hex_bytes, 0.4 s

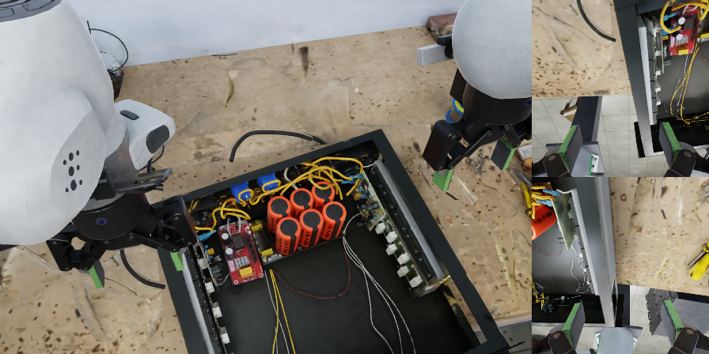R 269 567 321, 3 97 -25, 93 6 36, 87. L -150 567 189, 7 97 -22, 98 -3 20, 87. Camera 771, 0 87 49, 100 0 0

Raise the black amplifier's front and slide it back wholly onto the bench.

63267D92E7FB6798090005C994A91B7ED68F6BB00C
